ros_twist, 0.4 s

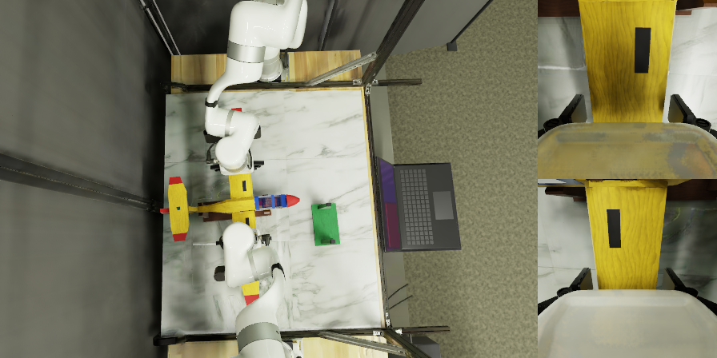R 106 -106 125, 0 -3 -100, 100 6 -1, 88. L 90 137 122, 0 4 -100, -100 -6 0, 88. Camera 16 134 1284, -1 -17 -98, -100 3 0

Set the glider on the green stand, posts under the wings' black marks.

right_twist: {linear: {x: 0.000, y: 0.000, z: -0.009}, angular: {x: 0.00, y: 0.00, z: 0.00}}
right_gripper: {position: 0.088}
left_twist: {linear: {x: 0.000, y: 0.001, z: -0.010}, angular: {x: 0.00, y: 0.00, z: 0.00}}
left_gripper: {position: 0.088}
